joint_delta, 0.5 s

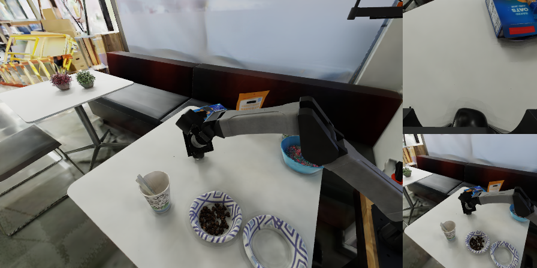R joints 6 150 129 -35 31 35, 604 -7 24, 53 -46 -71, -64 -77 2, 48. Camera 302 403 509, 45 -66 -60, -84 -55 -3

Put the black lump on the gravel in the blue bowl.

R489307322488492490489
